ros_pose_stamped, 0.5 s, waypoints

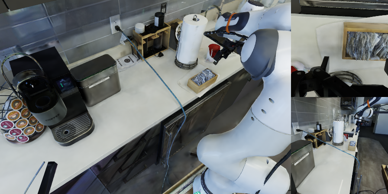R 453 -465 370, 14 1 -99, -8 100 0, 88. Camera 5 335 1021, 54 -34 -77, -53 -85 0
pose: {position: {x: 0.4530, y: -0.4646, z: 0.3696}, orientation: {x: -0.040, y: 0.997, z: 0.003, w: 0.070}}
gripper: {position: 0.0882}

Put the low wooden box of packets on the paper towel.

pose: {position: {x: 0.4542, y: -0.4665, z: 0.3675}, orientation: {x: -0.039, y: 0.997, z: 0.004, w: 0.070}}
gripper: {position: 0.0878}
